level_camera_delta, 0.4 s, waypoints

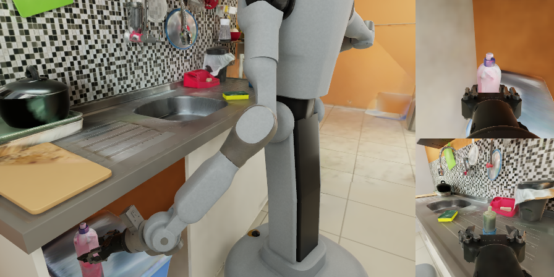R 341 203 1618, -95 26 -16, -17 0 99, 88. L -362 606 624, -86 45 24, 27 0 96, 56. Camera 304, 0 37 93, 100 0 0

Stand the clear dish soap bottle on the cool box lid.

R498499501500500500501 L499500502500501500464
